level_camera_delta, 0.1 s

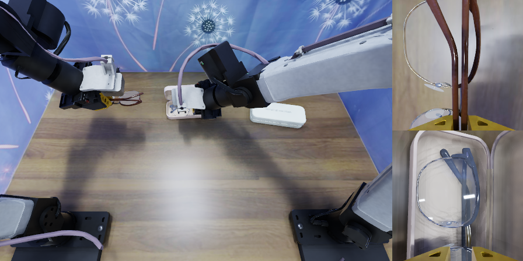R -2 450 338, -49 78 38, -10 -49 87, 12. L -218 369 290, 35 91 21, 4 21 -98, 7. Camera 498, 0 87 48, 100 0 0

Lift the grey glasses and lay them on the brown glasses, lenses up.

R494503507500498502499 L500500500500500500495
